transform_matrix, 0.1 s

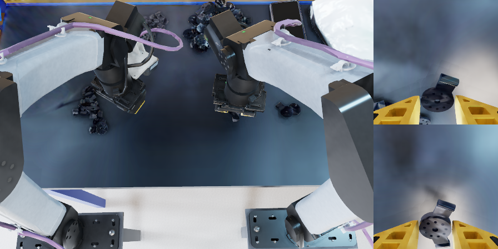R 248 -114 42, 0 -1 -100, -20 -98 1, 27. L 275 121 43, 0 1 -100, -56 -83 -1, 27. Camera -12 -23 701, 33 2 -95, -2 -100 -3
right matrix: 0.980 -0.200 0.001 0.248 -0.200 -0.980 -0.005 -0.114 0.002 0.005 -1.000 0.042; gripper: 0.027
left matrix: 0.829 -0.559 0.002 0.275 -0.559 -0.829 0.010 0.121 -0.004 -0.009 -1.000 0.043; gripper: 0.027

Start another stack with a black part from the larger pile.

right gripper: 0.021
left matrix: 0.827 -0.562 -0.006 0.273 -0.562 -0.827 0.006 0.120 -0.008 -0.002 -1.000 0.042; gripper: 0.021
